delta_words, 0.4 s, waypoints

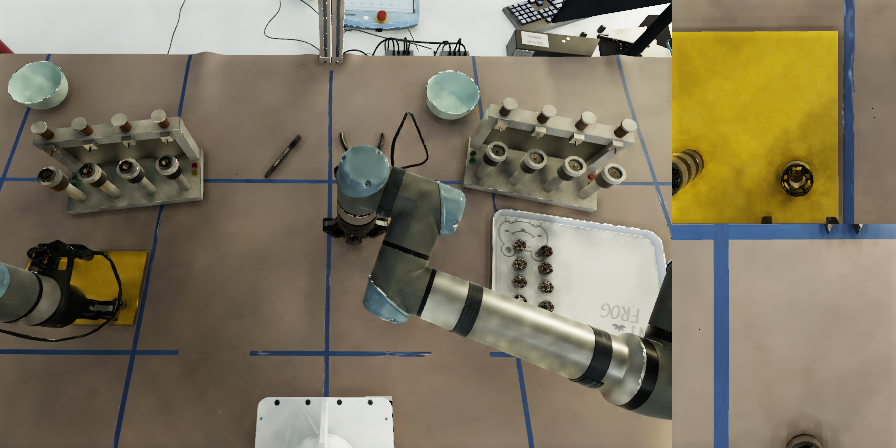R 41 780 264, 0 100 0, 100 0 -1, 25. L -462 747 91, 0 100 0, 100 0 -1, 39. Camera 802, 0 93 35, 100 0 0

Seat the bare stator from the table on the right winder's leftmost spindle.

R right 39 up 53 away 19 cw 1 close 25 L right 0 tipaway 0 open 1
